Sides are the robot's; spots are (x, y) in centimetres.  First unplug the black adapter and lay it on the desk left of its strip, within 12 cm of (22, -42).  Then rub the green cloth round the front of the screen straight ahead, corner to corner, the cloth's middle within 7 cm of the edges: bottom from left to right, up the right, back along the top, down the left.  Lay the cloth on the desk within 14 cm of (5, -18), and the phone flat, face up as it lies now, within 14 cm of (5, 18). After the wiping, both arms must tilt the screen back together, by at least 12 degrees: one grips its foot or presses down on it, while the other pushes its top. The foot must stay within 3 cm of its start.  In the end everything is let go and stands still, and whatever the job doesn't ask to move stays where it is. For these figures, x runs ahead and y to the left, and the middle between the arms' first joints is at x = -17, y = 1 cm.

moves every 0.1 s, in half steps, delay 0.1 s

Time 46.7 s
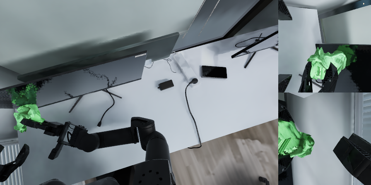C578 R367666254405491530509400497064e512660235 L360671230497556583600499504109e410636109

R499536504
R499534504
R499524504
R499524504
R499526504
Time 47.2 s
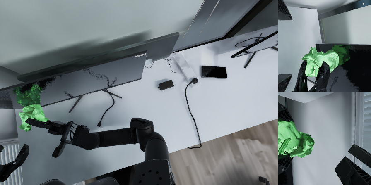C578 R367673254405491530509400497064e511661234 L360671230497556583600499504109e410636109

R501530504
R501526504e495498505
R501524504e494496507
R499518504
R499518502
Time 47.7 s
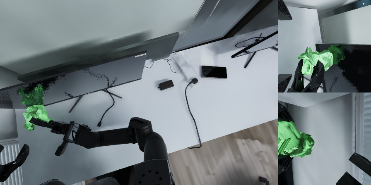C578 R367679255405491530509400497064e509661234 L360671230497556583600499504109e410636109

R499516502
R499516502
R499514502
R499512502
R499512502
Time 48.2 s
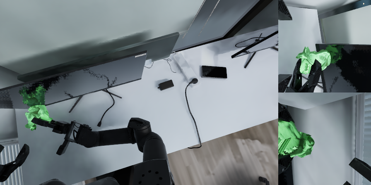C578 R366682255405491530509400497064e508661233 L360671230497556583600499504109e410636109

R501512502
R501512502
R499512502
R499514502
R501514502
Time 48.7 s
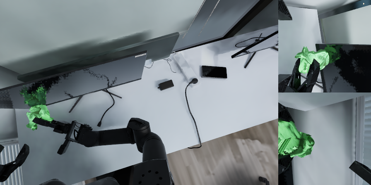C578 R366684255405491530509400497064e507661233 L360671230497556583600499504109e410636109

R501514502
R499512502
R499512502
R499512502
R501510502
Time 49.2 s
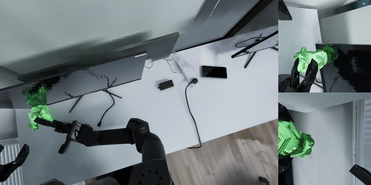C578 R366686255405491530509400497064e506661232 L360671230497556583600499504109e410636109

R501506502
hold
hold
R500500500
hold
hold
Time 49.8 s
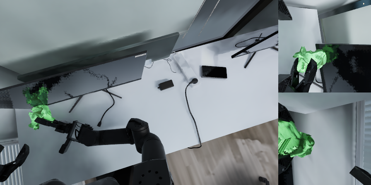C578 R366687255405491530508400497064e507661232 L360671230497556583600499504109e410636109

hold
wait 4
R519498489499498496490
R541494476499496489490
R580494463492494482490
R607490453490492477490
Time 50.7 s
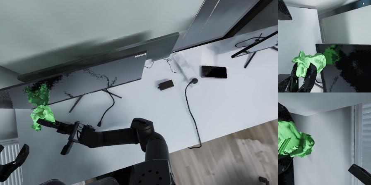C578 R372686253404498529502400499064e515660234 L360671230497556583600499504109e410636109

R628490475488494474490
R633492497486496474490
R633496522486498476490
R630496534485498478490
R630498540485502480490e615422497
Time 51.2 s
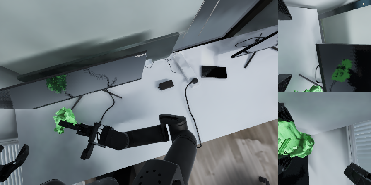C578 R404685251406523524479403512064e547648238 L360671230497556583600499504109e410636109

R630500540485506480490e607416484
R634506533479512478490
R635506531477514478490
R634508526476518479490
R634510526474524479490
